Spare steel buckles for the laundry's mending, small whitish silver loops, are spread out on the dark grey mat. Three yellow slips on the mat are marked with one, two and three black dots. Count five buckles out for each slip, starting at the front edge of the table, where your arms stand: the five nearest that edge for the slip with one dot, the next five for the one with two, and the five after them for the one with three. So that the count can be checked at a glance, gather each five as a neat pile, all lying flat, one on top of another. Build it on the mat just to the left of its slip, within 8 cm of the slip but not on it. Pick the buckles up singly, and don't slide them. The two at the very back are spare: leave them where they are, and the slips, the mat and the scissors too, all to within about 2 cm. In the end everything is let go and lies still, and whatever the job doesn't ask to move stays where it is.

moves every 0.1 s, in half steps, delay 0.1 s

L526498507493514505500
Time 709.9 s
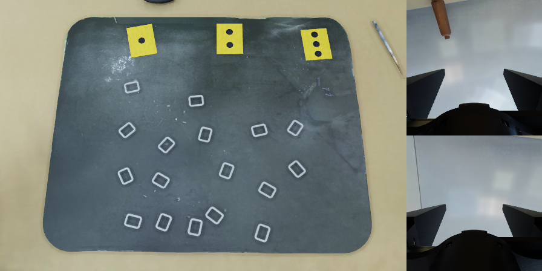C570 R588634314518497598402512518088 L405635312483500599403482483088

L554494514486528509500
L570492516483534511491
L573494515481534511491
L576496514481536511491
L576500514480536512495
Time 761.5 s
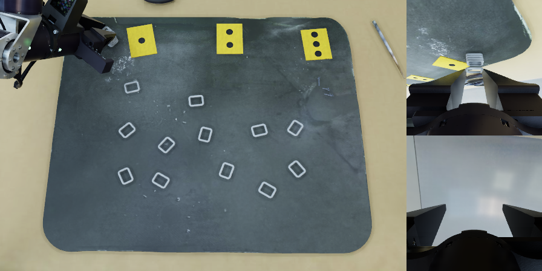C570 R588634314518497598402512518088 L459671360549570553426500568024

L500504500500500500512
L500498500500500500507
hold
L501486498
L500472500
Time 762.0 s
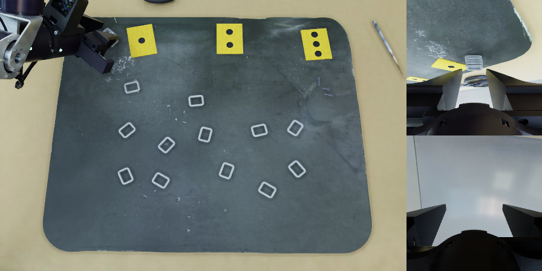C570 R588634314518497598402512518088 L459671359548571552426501568035

L518464482
L535460466503496499500
L548470450
L552484439502498501500
L549494440502496501500
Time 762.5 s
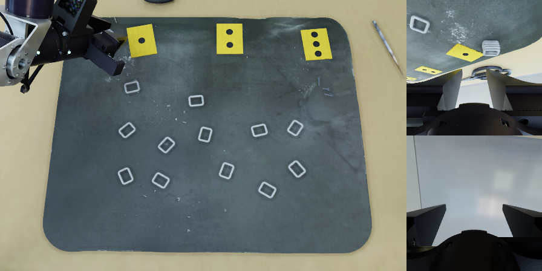C570 R588634314518497598402512518088 L466665352547570554424501565035

L551494441503496499500
L551494441503496499505
L551494441503498499505
L551496441503498499500
L550498442502496501500
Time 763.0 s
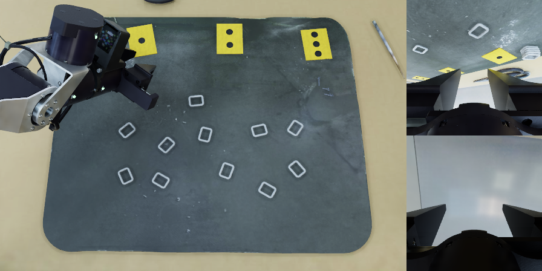C570 R588634314518497598402512518088 L478665339545570556421500562040

L551500441
L551500441501498498500
L549502440501496498500
L549502440
L551502441502498501500
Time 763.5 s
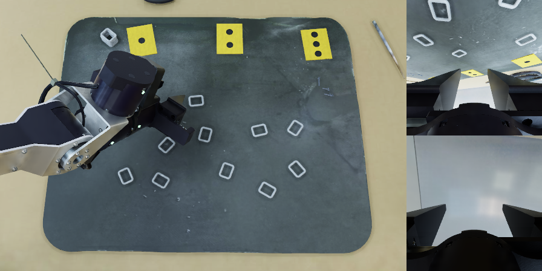C570 R588634314518497598402512518088 L490665326543569558419501559040

L548504442
L549508440499498502500
L551508441500496500500
L553508442502496501500
L551510441
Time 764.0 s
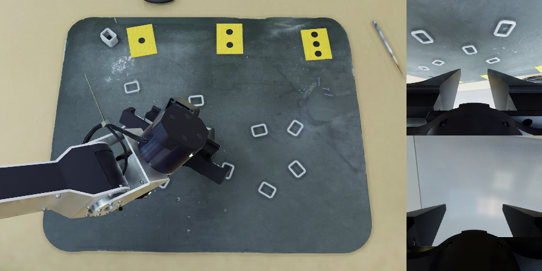C570 R588634314518497598402512518088 L500667313539570560416500555040

L551510441500498500500
L550510442500496500500
L550512442
L548512446501498503500
L530508464
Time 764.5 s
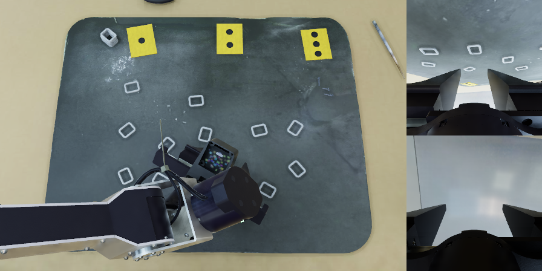C570 R588634314518497598402512518088 L510669301538570561415501552040

L527506469
L525508473
L525508473
L520508474
L515504480
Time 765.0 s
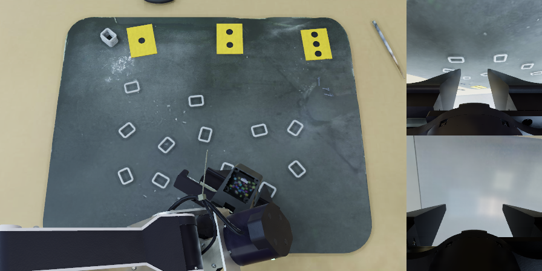C570 R588634314518497598402512518088 L517671293537570561415500552040

L513502484
L512502486
L511502488
L511504488
L511502488
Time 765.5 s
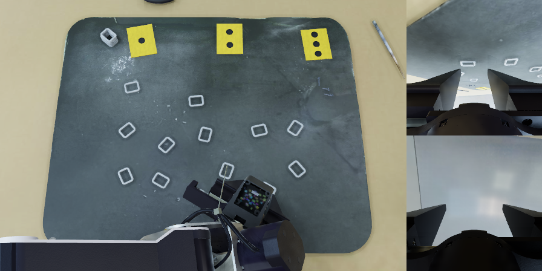C570 R588634314518497598402512518088 L520671290537570561415500552040

L506502492
L502500496
hold
hold
hold
L507510513
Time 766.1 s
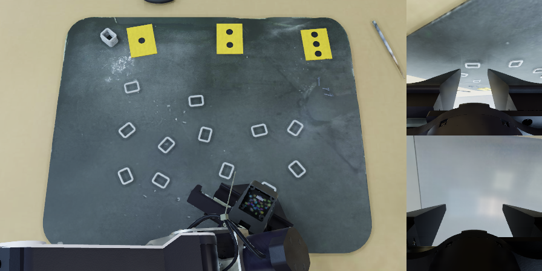C570 R588634314518497598402512518088 L521672289537570561415499552040

L511522526
L510526523
L502524517
L503514504500500500478
L503506499500502500478
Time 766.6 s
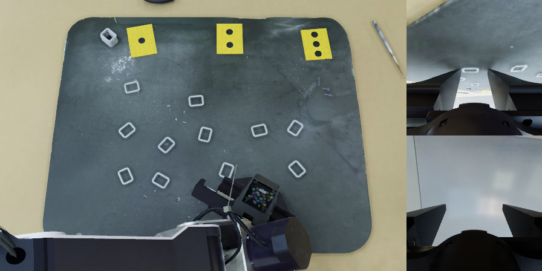C570 R588634314518497598402512518088 L522675293537569562414499551035

L500504500500500500487
L500504500500500500494
L500490500500500500494
L498478499499500502494
L491464518499506502505
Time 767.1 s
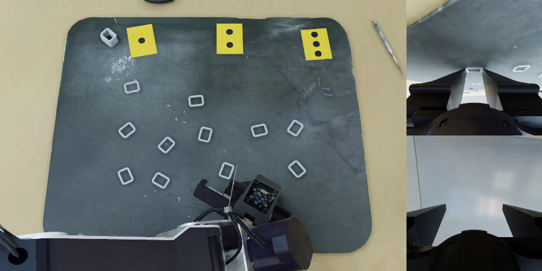C570 R588634314518497598402512518088 L522675293536570562414498552024

L490450537499512497500
L481452558499512493500
L475466566501512494500
L470480568500510496500
L470486568499510497500
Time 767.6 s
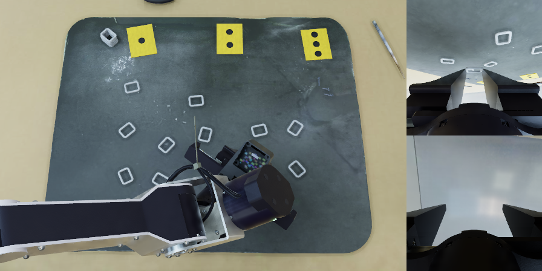C570 R588634314518497598402512518088 L520668303544570557421499562024

L470490568501512498500
L471492569501512498500
L470496568499510497500
L471496570499510497500
L471498570501512498500
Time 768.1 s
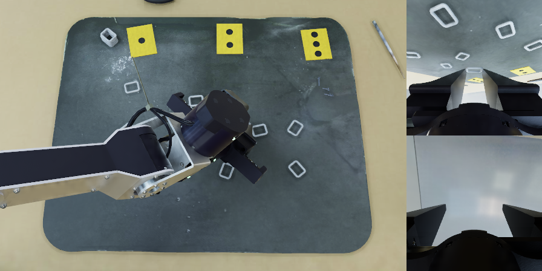C570 R588634314518497598402512518088 L513667319551570550431499572024

L471500570502512496500
L471504569499510497500
L471508569498510499500
L473506569501510498500
L472508567500510500500
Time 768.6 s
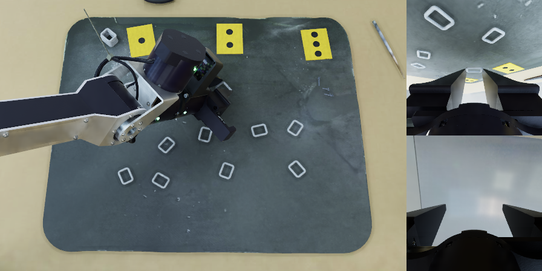C570 R588634314518497598402512518088 L506668335557570543440500580024

L482506545500506500500
L484506539
L487506534
L488506532
L486506531
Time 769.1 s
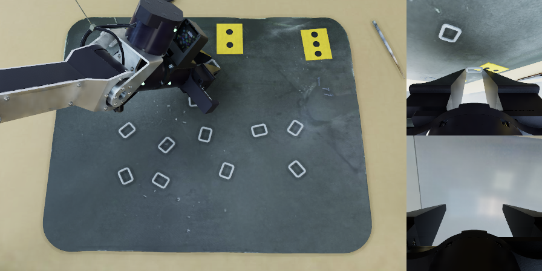C570 R588634314518497598402512518088 L503670343558570541442500582024

L492504525
L493502519
L494502517
L494502515
L494502515
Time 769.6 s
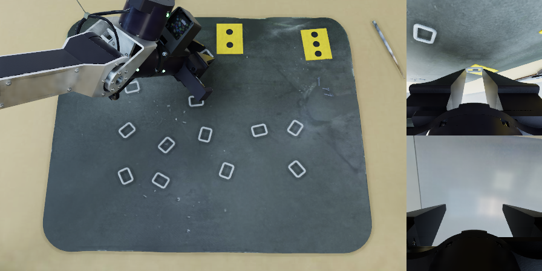C570 R588634314518497598402512518088 L501671349558570542442500581024

L494502515
L497500510
L499498506
hold
hold
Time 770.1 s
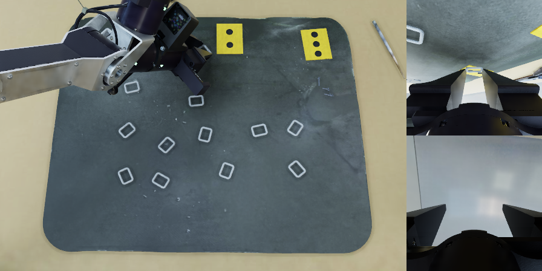C570 R588634314518497598402512518088 L500672351558570542442500581024

hold
L494500524
L487504547
L484510553
L485516542
L493518521498500499507
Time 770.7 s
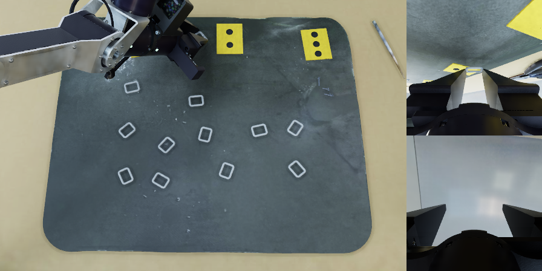C570 R588634314518497598402512518088 L498673359559570542442500582024

L498518508
L499510502500500500514
L502502501502500501512
L502496501502500501507
L502494501
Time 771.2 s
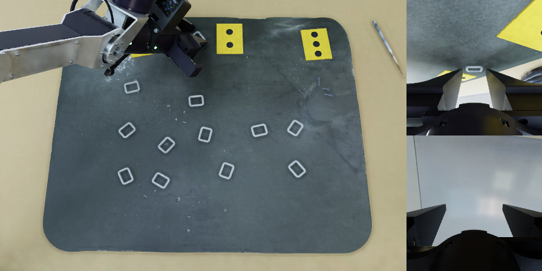C570 R588634314518497598402512518088 L497675360559570541442501582035

L501482503
L499470502
L496456482501494498500
L493444465504490497500
L488452444504488497500
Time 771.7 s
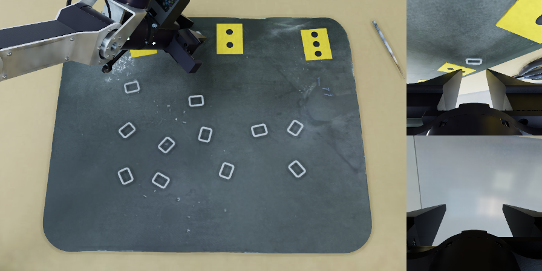C570 R588634314518497598402512518088 L496671359557570542440501580035

L488470431503488499500
L486480427502488501505
L486482427503488499505
L485486429503488499500
L483488428503488499500
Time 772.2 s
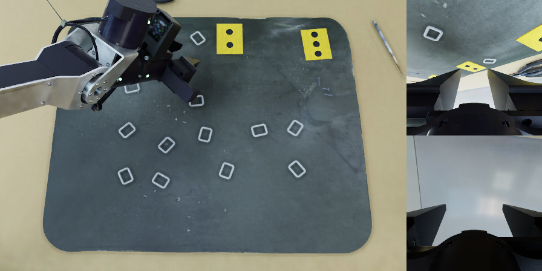C570 R588634314518497598402512518088 L492666342551570549430501572040

L486492427503488499500
L486492427503488499500
L486496427503488499500
L485496429504488497500
L486498427502490496500
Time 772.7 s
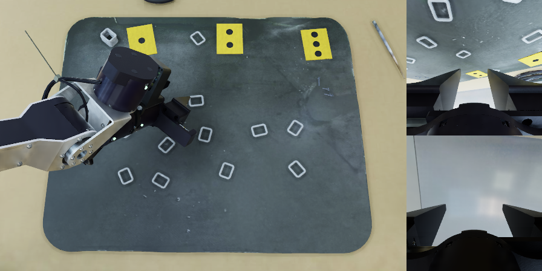C570 R588634314518497598402512518088 L488666326545570556422500562040

L484500426501490498500
L485500429503488499500
L485502429503488499500
L484506426500490500500
L485508429500492500500
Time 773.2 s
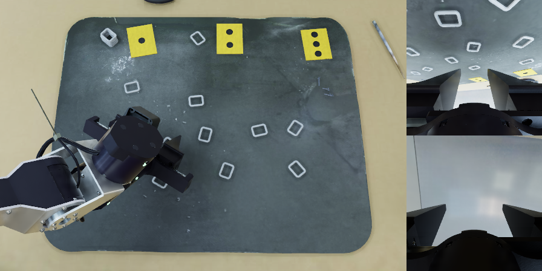C570 R588634314518497598402512518088 L484668309538570561415501552040

L492502455
L492504462
L489504465
L491506461
L491504469
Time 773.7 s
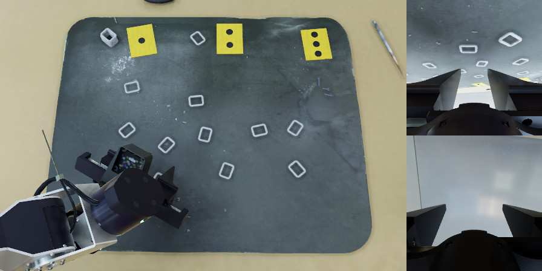C570 R588634314518497598402512518088 L482669299537570561414501551040

L492502476
L492504480
L493502483
L495502484
L495502484
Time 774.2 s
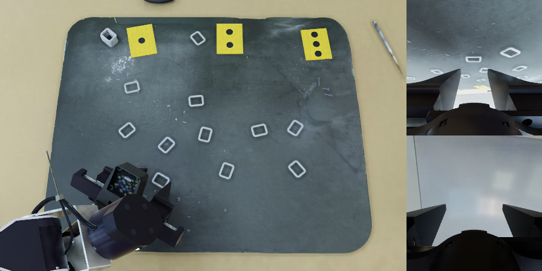C570 R588634314518497598402512518088 L481670294537570561414501551040

L495502484
L494500490
L496498495
hold
hold
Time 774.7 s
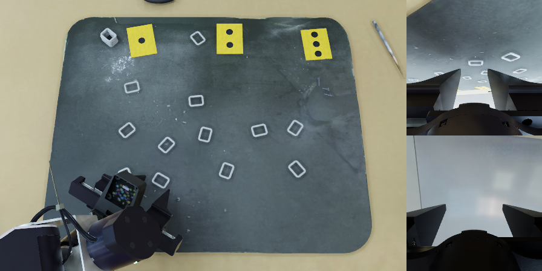C570 R588634314518497598402512518088 L481671292537570561414500552040

hold
L501512516
L505524534
L503530529
L497530514
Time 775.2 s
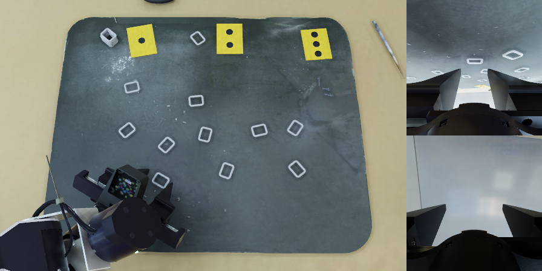C570 R588634314518497598402512518088 L482673297538568563414501551040

L498520504498500504478
L499508502499500502478
L500502500500500500487
L500500500500500500494
L500488500500500500495
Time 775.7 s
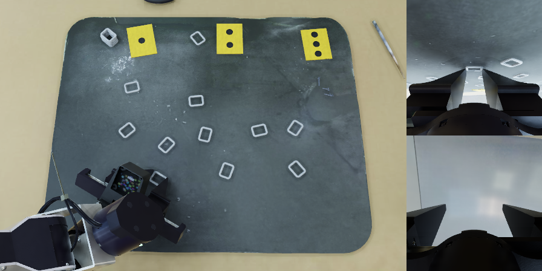C570 R588634314518497598402512518088 L482675297537569562414500551024

L502474501500500500495
L507460517500508500504
L515448537500514496500
L517454558501514494500
L516468569502514496500
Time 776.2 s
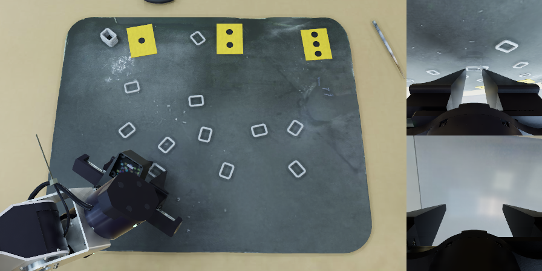C570 R588634314518497598402512518088 L482669301541571558419498559024

L516480574500512496500
L515488575500512496500
L515498575501512498500
L515502575500512500500
L515506575498514499500
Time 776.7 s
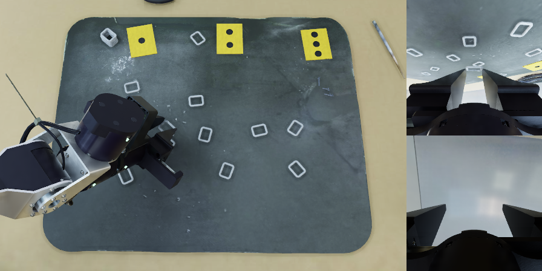C570 R588634314518497598402512518088 L487666317550570552428499570024

L515506575498514499500
L513508576500514500500
L513510574500514500500
L514514573499514502500
L513516570497514501500
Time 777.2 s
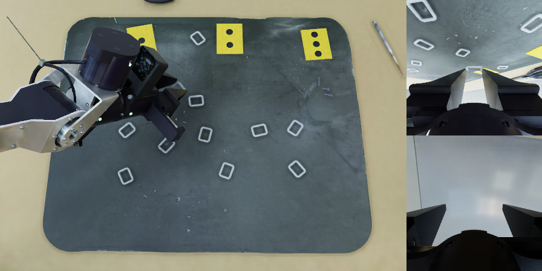C570 R588634314518497598402512518088 L491666334557569544440499580024

L509514548498508499500
L506514541
L508512538
L510510537
L506510532
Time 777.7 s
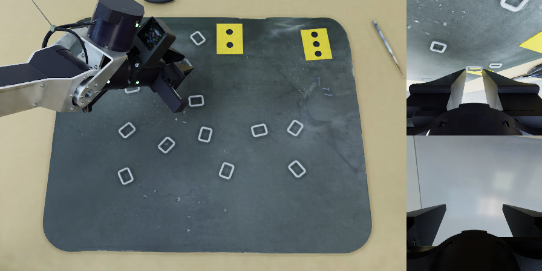C570 R588634314518497598402512518088 L493669344559569542442500581024

L505508525
L505506521
L504506518
L504506518
L504506518
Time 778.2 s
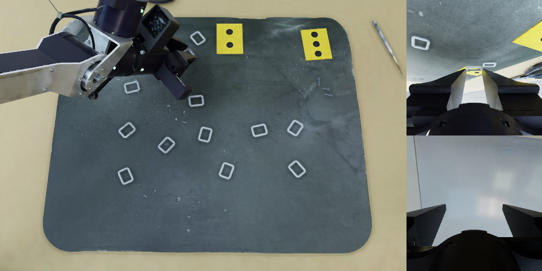C570 R588634314518497598402512518088 L494670348559570542442500581024

L504506518
L503504511
L502502505
hold
hold
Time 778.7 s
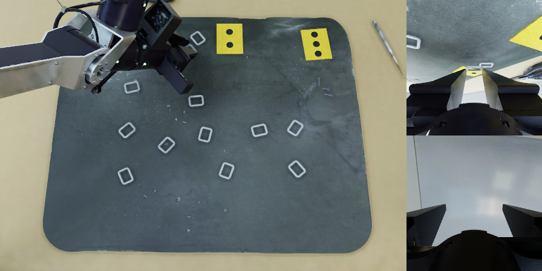C570 R588634314518497598402512518088 L494670351559570541442500582024

hold
L509504527
L516508551
L515514553
L513520540
L508522520497500501507
L504518509
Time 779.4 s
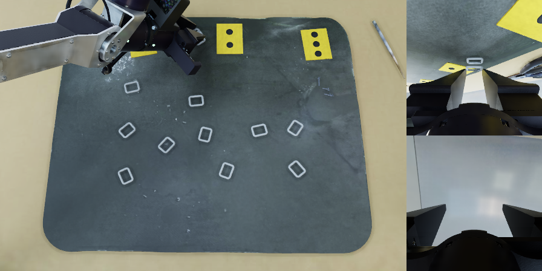C570 R588634314518497598402512518088 L497673360559569542442500582024

L501510503500500500514
L499504502500500500512
L499498502500500500507
L500496500
L502484501
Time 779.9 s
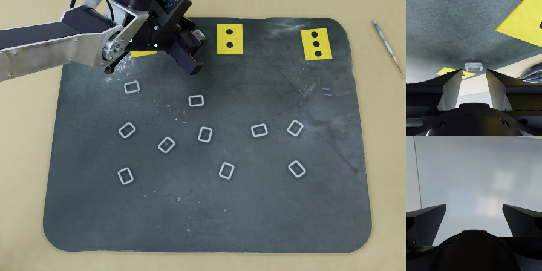C570 R588634314518497598402512518088 L497674360558570541442501582035

L501472503
L491458482503502499500
L483448464504504497500
L474456446504506497500
L469472437501506498500
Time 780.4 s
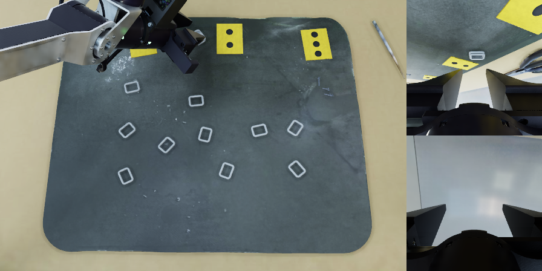C570 R588634314518497598402512518088 L495667355559570540444500583035

L467484433500506500505
L467486433503506499505
L469488434503506499500
L467490433501506498500
L467492433501506498500
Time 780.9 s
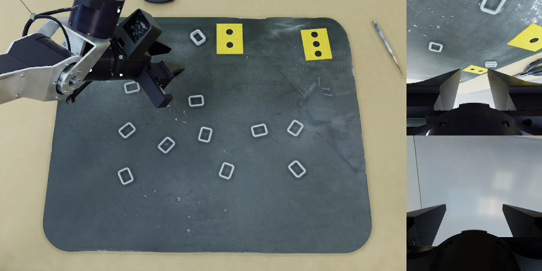C570 R588634314518497598402512518088 L487666341560570537447501585040

L467494433503506499500
L469496434504506497500
L469496433504506497500
L468500432501506498500
L469500433501508498500
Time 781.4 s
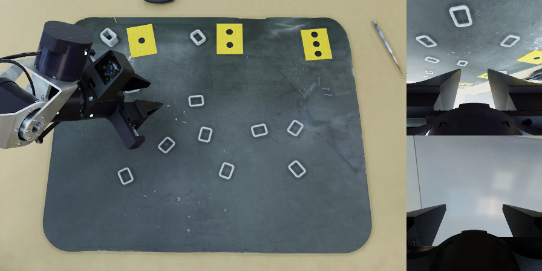C570 R588634314518497598402512518088 L478666324562570534451501587040

L469500434503506499500
L469502434503506499500
L469504433504506497500
L471504438504506497500
L483500460
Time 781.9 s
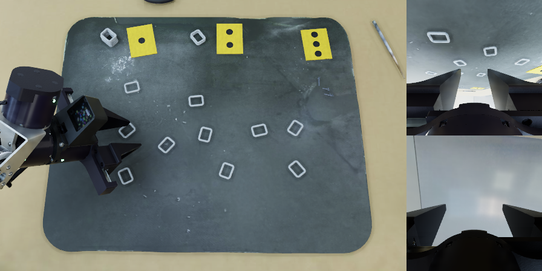C570 R588634314518497598402512518088 L471668309564570532455500589040

L486500466
L484504465
L483506464
L486504470
L490504477
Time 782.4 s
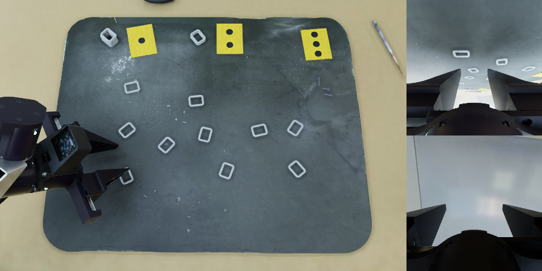C570 R588634314518497598402512518088 L467669301565569531457500590040

L491504482
L492504485
L492504485
L492504485
L491504486
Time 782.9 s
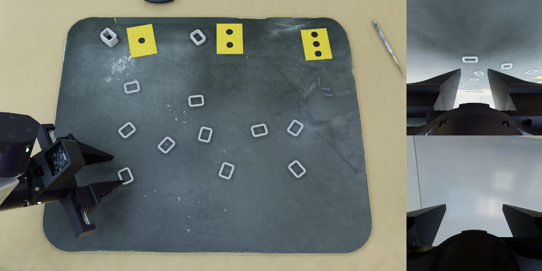C570 R588634314518497598402512518088 L466670297565569531457500590040

L494502490
L496500495
hold
hold
hold
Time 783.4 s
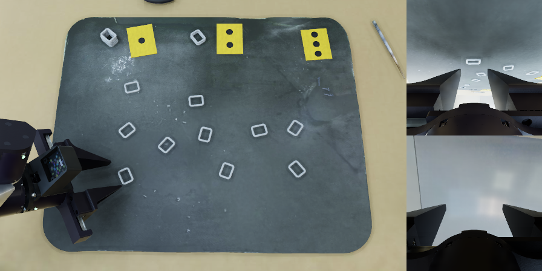C570 R588634314518497598402512518088 L465670296565569531457500590040

L510514507
L522526514500502500500
L519532507
L507532499495502504500
L503518499496500503478
L501508498497500501478
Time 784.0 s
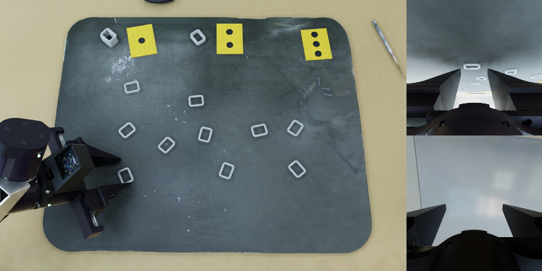C570 R588634314518497598402512518088 L468674298566569531458500591035

L500502500500500500488
L500500500500500500495
L500488500500500500495
L500474500500500500495
L509458518500496500505
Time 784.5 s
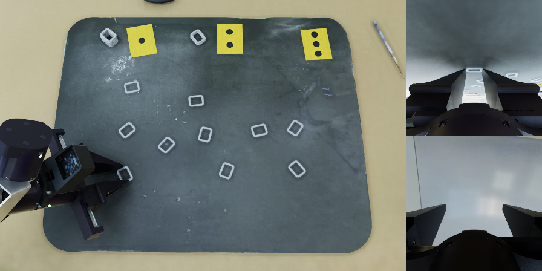C570 R588634314518497598402512518088 L467675297564571529458501591024

L520444540504494497500
L531450561505494496500
L532466568504492497500
L531486570500490500500
L531494570499492502500
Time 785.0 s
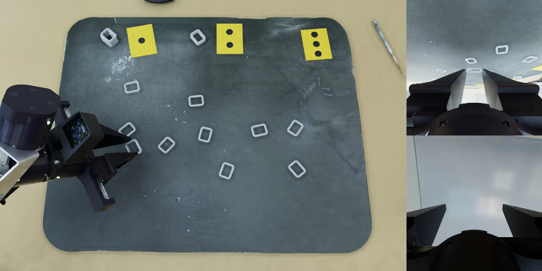C570 R588634314518497598402512518088 L473665307564569533454500589024

L530500572499492502500
L531502575499492502500
L531506575497492501500
L531508575498492499500
L530512574500490500500
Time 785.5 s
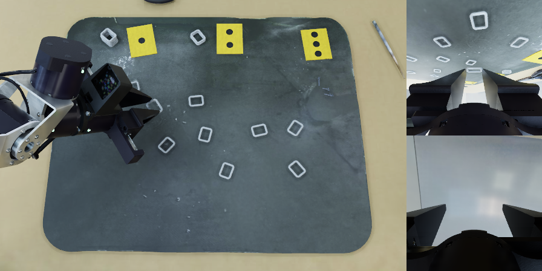C570 R588634314518497598402512518088 L481665324562570536449501586024

L530514572499490502500
L531514570499492502500
L528514568500494500500
L517514545
L514514539
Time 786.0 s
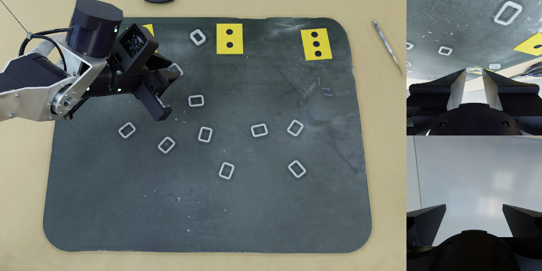C570 R588634314518497598402512518088 L488667340560569540444500583024

L515510537
L515510537
L511510531
L510510525
L508508520
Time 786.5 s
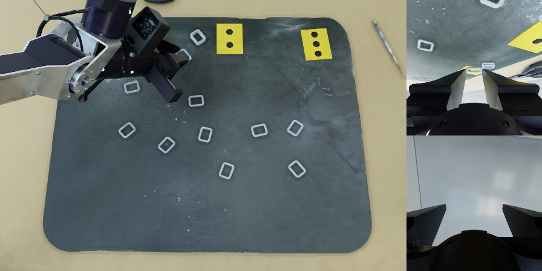C570 R588634314518497598402512518088 L491668347559569541443500582024

L507506517
L505504516
L505504516
L505504516
L503504511
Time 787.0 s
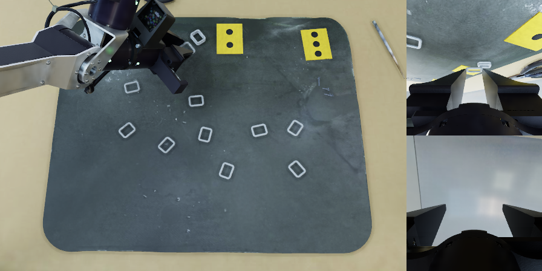C570 R588634314518497598402512518088 L492669350559570541442500582024

L502502505
hold
hold
hold
hold
hold
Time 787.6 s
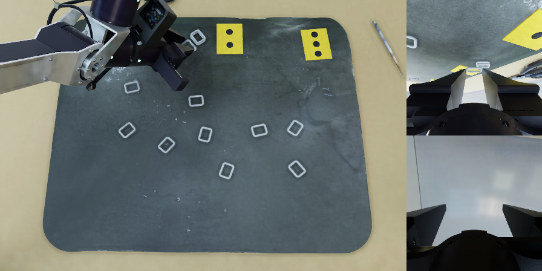C570 R588634314518497598402512518088 L493670351559570541443500582024

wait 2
L510504521
L520506540
L521512542
L517518533
L509522518499498502507
L503520508
